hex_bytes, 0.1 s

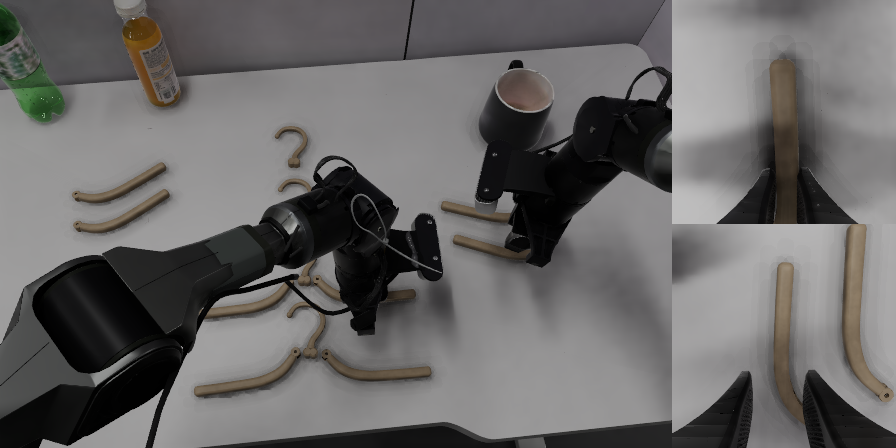R 225 643 347, -16 99 4, 28 0 96, 26. L 37 698 284, 8 100 0, 5 -1 -100, 11. Camera 714, 0 87 49, 100 0 0

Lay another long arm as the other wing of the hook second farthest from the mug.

7FF8058597F7805807BC17EE7FC80A7F27E87F5BCA
